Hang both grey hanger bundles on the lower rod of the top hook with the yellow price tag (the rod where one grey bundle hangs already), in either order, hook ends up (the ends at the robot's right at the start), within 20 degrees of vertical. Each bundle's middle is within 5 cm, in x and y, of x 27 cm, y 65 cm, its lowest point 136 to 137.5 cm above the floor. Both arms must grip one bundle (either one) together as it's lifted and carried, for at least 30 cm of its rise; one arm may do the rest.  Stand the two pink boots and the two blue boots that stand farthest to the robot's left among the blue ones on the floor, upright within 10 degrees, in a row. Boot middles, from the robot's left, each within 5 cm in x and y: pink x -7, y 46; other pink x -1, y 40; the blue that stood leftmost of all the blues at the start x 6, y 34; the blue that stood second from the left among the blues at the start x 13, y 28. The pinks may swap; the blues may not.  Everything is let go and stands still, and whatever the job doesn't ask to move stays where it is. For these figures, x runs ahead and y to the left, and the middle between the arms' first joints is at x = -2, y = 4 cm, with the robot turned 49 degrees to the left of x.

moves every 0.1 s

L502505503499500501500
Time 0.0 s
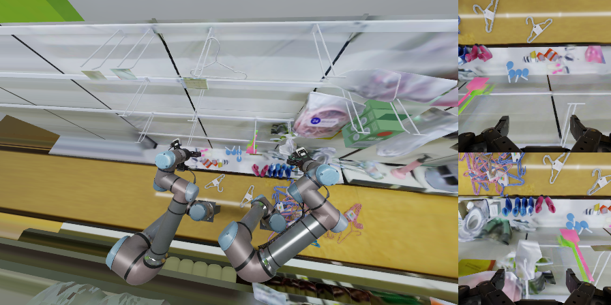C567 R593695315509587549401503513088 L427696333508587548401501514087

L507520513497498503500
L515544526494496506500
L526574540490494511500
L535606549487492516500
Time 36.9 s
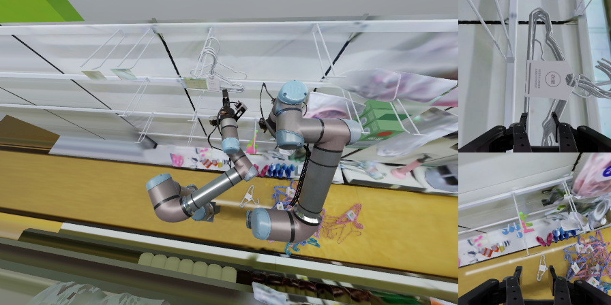C567 R543650339502599517592504462041 L487625387491498600501400498036

L499497498
L499498499
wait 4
L500499499500500501500
L501497497499502503500
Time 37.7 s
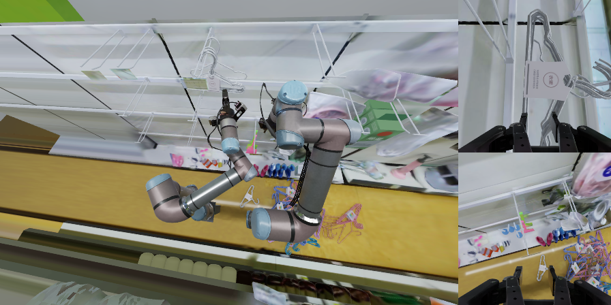C567 R543650339502599517592504462041 L487624386491498600502400498036

L502493492498506506500
L503489486497510511500
L504486478496514515500
L504486470495518520500
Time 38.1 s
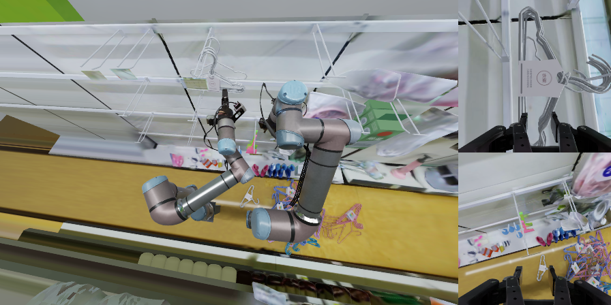C567 R543650339502599517592504462041 L487621383499500600509400500036

L503487460494523523500
L501492450493527527500
L498499439492530530500
L495509428491533532500
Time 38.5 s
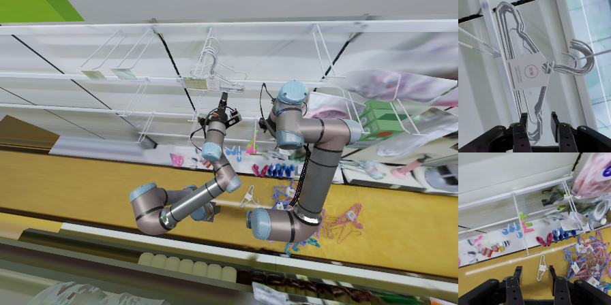C567 R543650339502599517592504462041 L488618372519507598530405501036

L490521417491536533500
L484533406490539534500
L477547395490542534500
L470560385490544533500
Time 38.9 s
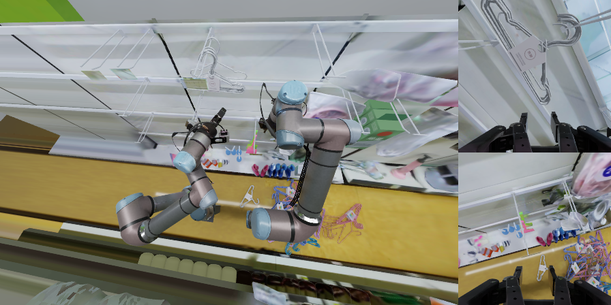C567 R543650339502599517592504462041 L484624351544523587555416495036

L475551409492534525500
L469559403492534524500
L463567396491536523500
L470556417493528518500
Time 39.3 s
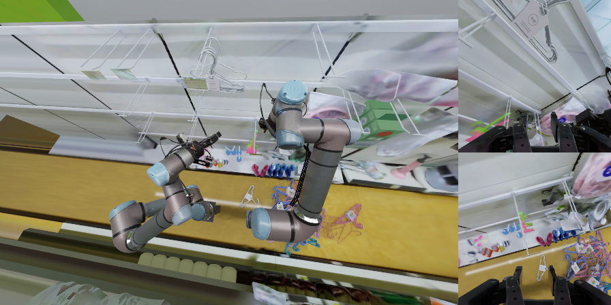C567 R543650339502599517592504462041 L477637327561540568568429482036

L463566406492531518500
L456573398491534518500
L464560418493527514500
L457568408491530514500
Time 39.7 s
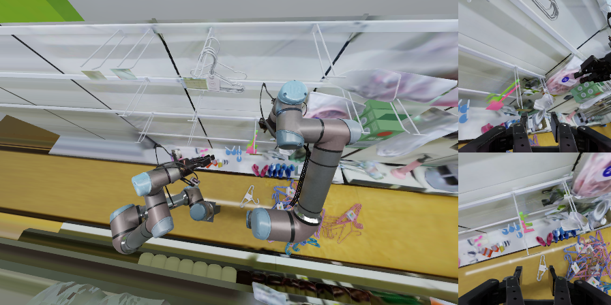C567 R543650339502599517592504462041 L468652304569553549571437468036

L452573403491531513500
L461559422492525510500
L456564416491527510500
L454566414491527510500
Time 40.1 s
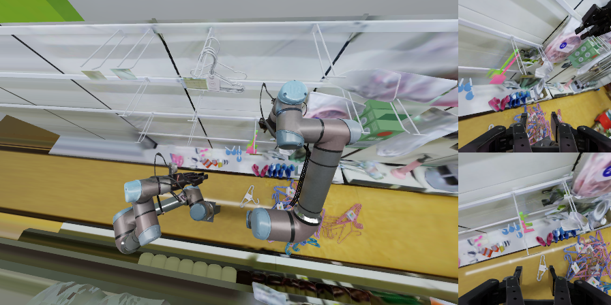C567 R543650339502599517592504462041 L458667284573562528568441456036

L451569410490528509500
L450569411490528508500
L452563418490526507500
L458555429491522506500
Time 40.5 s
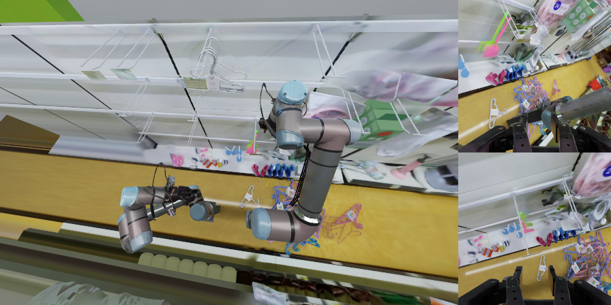C567 R543650339502599517592504462041 L446683263572569506560441446036

L465544443492518504500
L475532459494513503500
L484521474496508502500
L491513486497505501500
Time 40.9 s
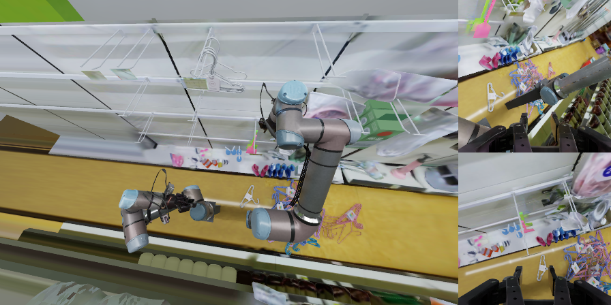C567 R543650339502599517592504462041 L440691251571571494555440442036

L496508493498502501500
L498505497
L499503498
L500502499
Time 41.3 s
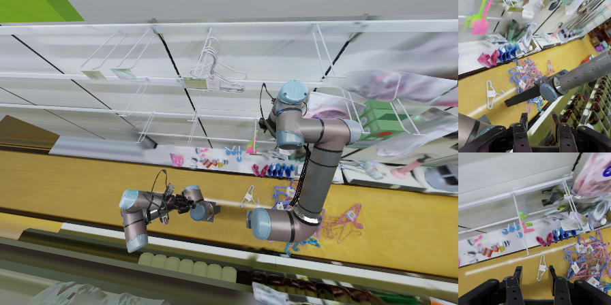C567 R543650339502599517592504462041 L439692250570571492554439442036

hold
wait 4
R499506505499500499500
R494523517495498497500
R486552535490495494500
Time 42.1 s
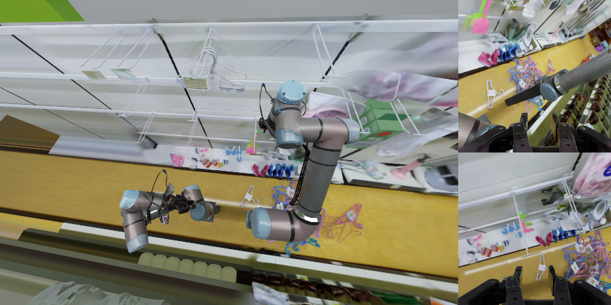C567 R543652340503599515593503462041 L439693250570571492555439442036

R472588555483492490500
R456628570477488485500
R460611558480489487500
R444641558477486483500
